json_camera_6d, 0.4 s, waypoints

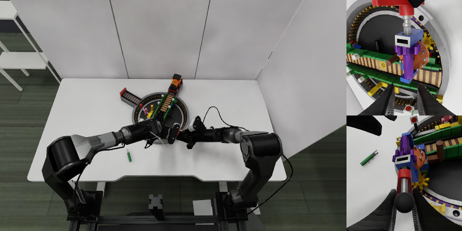R 29 93 916, -88 7 47, 34 -60 72, 16. L -65 53 883, 5 4 100, -37 93 -2, 23. Camera 939, 3 -51 -86
{"right": {"position": [0.029, 0.093, 0.916], "rotation": [-0.332, -0.796, -0.506, 0.337, -0.601, 0.725], "gripper": 0.016}, "left": {"position": [-0.065, 0.053, 0.883], "rotation": [0.930, 0.363, -0.060, -0.365, 0.931, -0.020], "gripper": 0.023}}

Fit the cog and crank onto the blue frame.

{"right": {"position": [0.027, 0.091, 0.918], "rotation": [-0.332, -0.802, -0.497, 0.351, -0.594, 0.724], "gripper": 0.000}, "left": {"position": [-0.065, 0.053, 0.883], "rotation": [0.929, 0.364, -0.060, -0.366, 0.931, -0.020], "gripper": 0.023}}
